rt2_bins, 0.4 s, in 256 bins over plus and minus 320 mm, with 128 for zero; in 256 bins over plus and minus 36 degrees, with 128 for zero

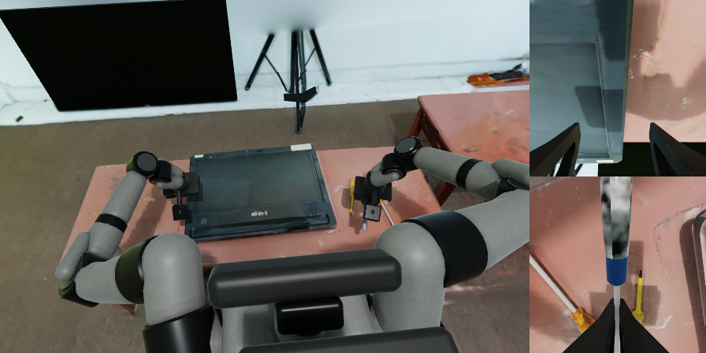R 383 -298 101, 0 0 -100, 35 94 0, 3. L 504 254 100, 34 1 -94, 0 100 1, 56. Camera -107 39 893, 63 -4 -78, -10 -99 -3

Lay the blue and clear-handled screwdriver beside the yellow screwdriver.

0 128 128 122 127 128 128 255 128 128 128 128 128 128 97
